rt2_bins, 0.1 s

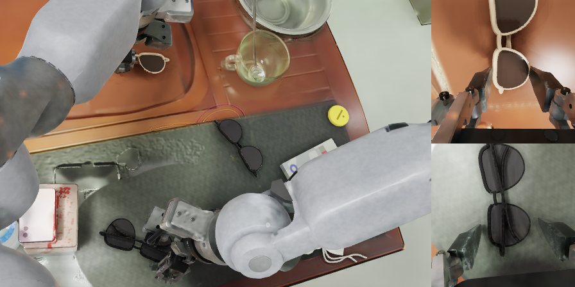R 258 59 12, 9 23 -97, 93 -38 0, 72. L 609 118 24, 10 0 -99, -99 1 -10, 42. Camera 154 207 857, 31 -29 -91, -10 -96 27

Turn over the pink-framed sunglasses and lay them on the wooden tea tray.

0 127 128 128 128 128 128 47 128 128 128 128 128 128 255
